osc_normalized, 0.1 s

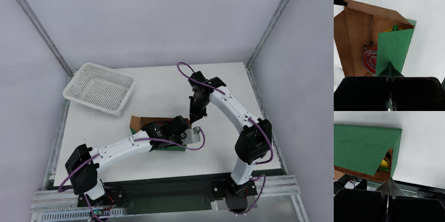R 297 -128 148, 4 22 -98, -16 -96 -22, 3. L 222 -32 129, 32 -40 -86, -95 -7 -32, 0. Camera -85 13 959, 48 -3 -88, -6 -100 0

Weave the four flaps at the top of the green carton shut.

[0.000, 0.000, 0.000, 0.000, 0.000, 0.000, 1.00, 0.008, -0.003, -0.014, 0.006, -0.002, -0.001, 1.00]
